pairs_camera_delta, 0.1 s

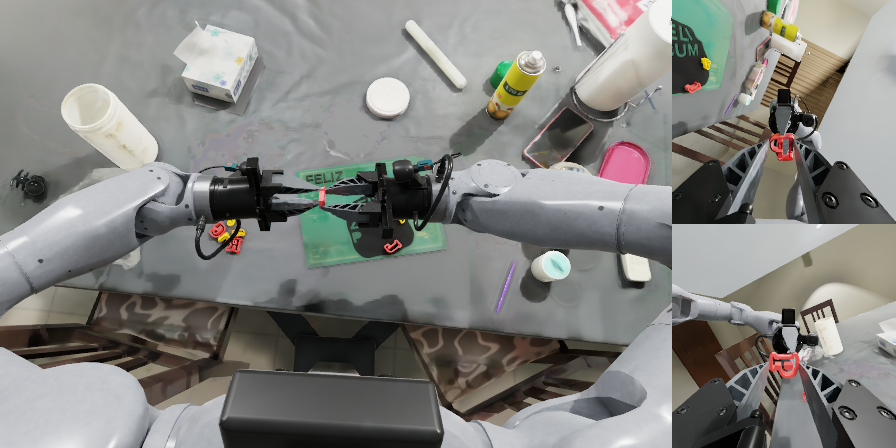R -11 -38 616, -100 0 1, 0 -77 64, 32. L -33 -39 619, 100 0 1, 0 -65 -76, 28. Camera 825, 0 -28 -96

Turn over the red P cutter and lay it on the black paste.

R: position x=+0 y=+0 z=+0 rotation rx=+0.1 ry=+0.1 rz=+0.0 grip=-7 | L: position x=+0 y=+0 z=+0 rotation rx=+0.0 ry=+0.0 rz=+0.0 grip=-5
